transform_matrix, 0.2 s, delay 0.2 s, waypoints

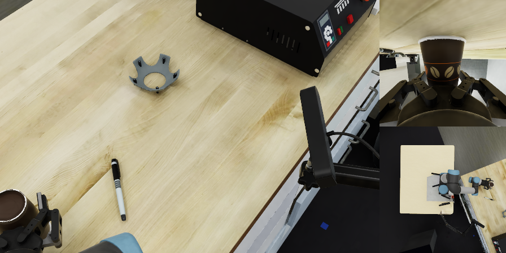R 612 65 75, 97 -21 -11, 21 98 0, 85. Camera 145 0 773, 52 -31 -79, -51 -86 1
matrix: -0.104 0.209 0.972 0.612 0.025 0.978 -0.208 0.065 -0.994 0.002 -0.107 0.075; gripper: 0.085

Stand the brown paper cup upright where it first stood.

matrix: -0.107 0.210 0.972 0.612 0.024 0.978 -0.209 0.065 -0.994 0.001 -0.109 0.075; gripper: 0.067
